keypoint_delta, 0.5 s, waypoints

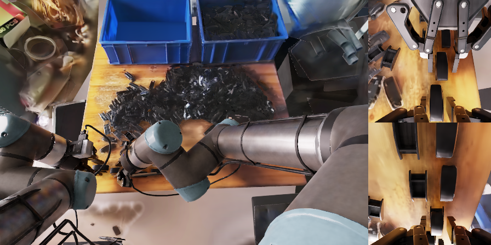R -193 734 205, -53 85 -2, 3 0 -100, 34. L -260 736 213, 34 94 1, 3 0 -100, 33. Camera 753, 2 89 46, 100 -2 0

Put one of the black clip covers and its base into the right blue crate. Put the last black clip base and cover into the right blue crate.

R500502500501500466499500534 L502499500497502533499502467
